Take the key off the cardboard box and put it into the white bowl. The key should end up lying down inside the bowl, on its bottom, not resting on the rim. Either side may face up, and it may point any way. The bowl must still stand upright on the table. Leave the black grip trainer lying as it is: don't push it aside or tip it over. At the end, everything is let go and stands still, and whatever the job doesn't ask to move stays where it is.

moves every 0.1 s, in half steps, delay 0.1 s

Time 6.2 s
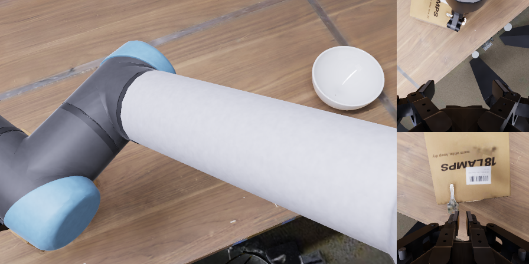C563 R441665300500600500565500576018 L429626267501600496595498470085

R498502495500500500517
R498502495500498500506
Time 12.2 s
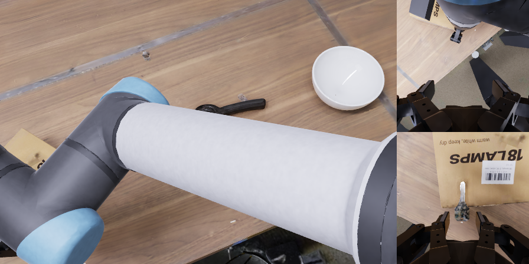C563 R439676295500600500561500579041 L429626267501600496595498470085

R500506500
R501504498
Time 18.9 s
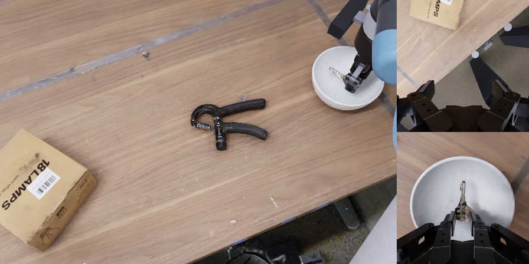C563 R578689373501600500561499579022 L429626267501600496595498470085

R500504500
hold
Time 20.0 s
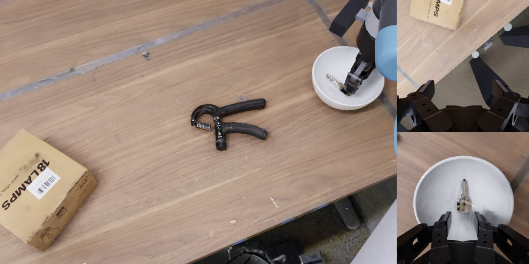C563 R578684372500600499561501579035 L429626267501600496595498470085

R499370502
R499374502
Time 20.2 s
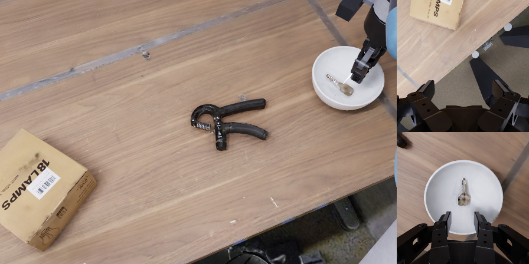C563 R578673372500600499561501579035 L429626267501600496595498470085

R501420503
R499464502
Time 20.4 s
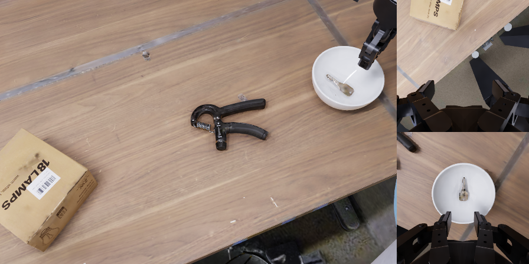C563 R578663373500600499561501579035 L429626267501600496595498470085

hold
hold
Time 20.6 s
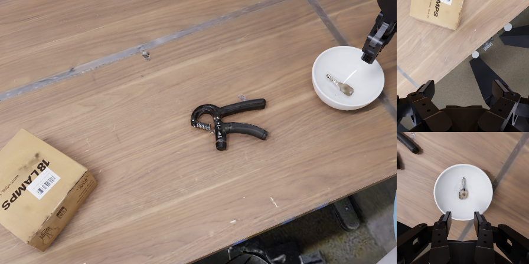C563 R578661373500600500561500579035 L429626267501600496595498470085

hold
hold
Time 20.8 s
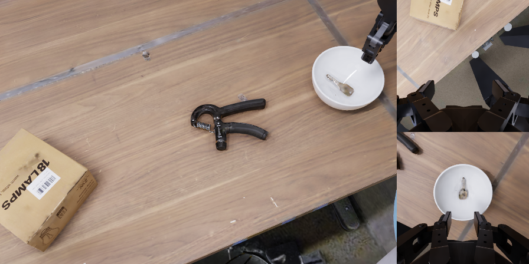C563 R578661373500600500561500579035 L429626267501600496595498470085

hold
hold
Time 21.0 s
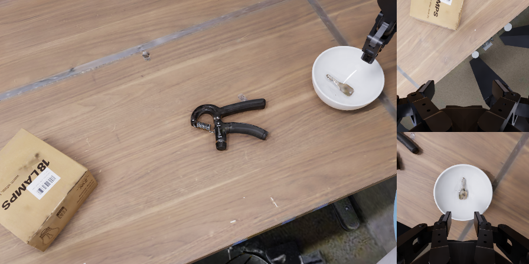C563 R578661373500600500561500579035 L429626267501600496595498470085

hold
hold
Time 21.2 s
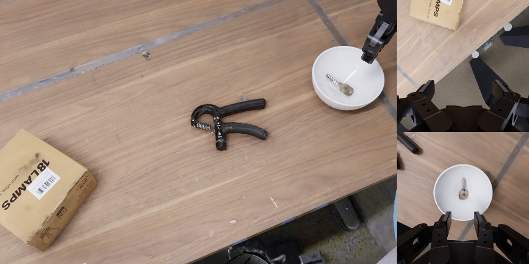C563 R578661373500600500561500579035 L429626267501600496595498470085

hold
hold
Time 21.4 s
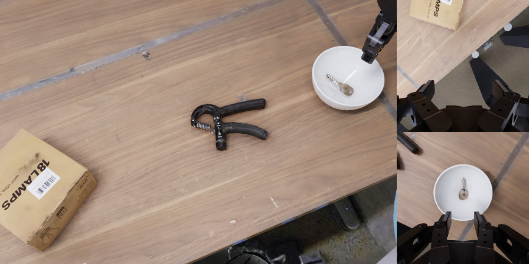C563 R578661373500600500561500579035 L429626267501600496595498470085

hold
hold
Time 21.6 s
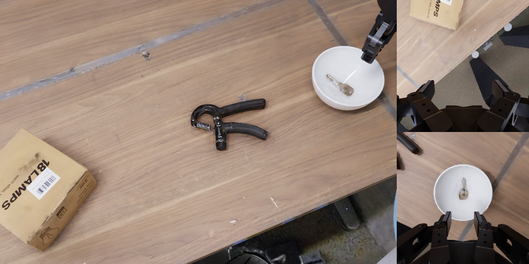C563 R578660373500600500561500579035 L429626267501600496595498470085

done
